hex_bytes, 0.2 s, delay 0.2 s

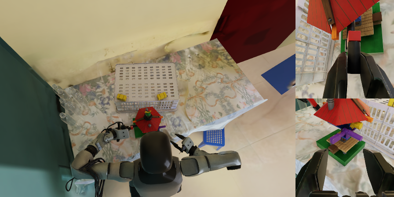R 156 985 216, -76 25 60, 63 3 78, 43. L -114 985 273, 62 64 46, 16 47 -87, 15. Camera 1163, 0 90 43, 100 0 0

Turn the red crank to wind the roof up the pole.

80080080080080080077C7F37BB8137FB7FB7F9FFF
